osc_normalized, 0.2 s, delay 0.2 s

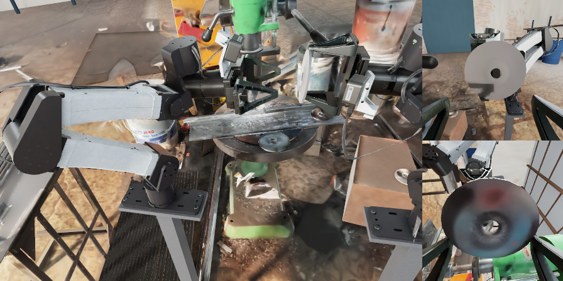R 128 -43 806, -1 99 11, 3 -10 99, 95. L 118 29 793, 0 -100 5, -100 1 2, 98. Camera -413 4 1065, 75 24 -61, 22 -97 -11

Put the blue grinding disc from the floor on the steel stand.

[-0.004, 0.023, 0.029, 0.011, -0.018, 0.005, -0.55, 0.000, 0.000, 0.000, 0.000, 0.000, 0.000, -1.00]
